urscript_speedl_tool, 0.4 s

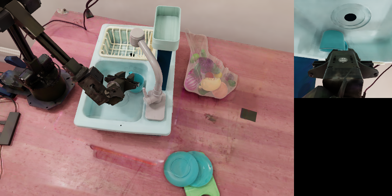R -62 564 396, 30 58 76, -94 5 33, 25. Camera 663, 0 87 50, 100 0 0

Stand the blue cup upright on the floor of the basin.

speedl(in_tool([0.000, 0.000, 0.013, -0.06, -0.01, 0.04]), a=5)
rq_move(170)
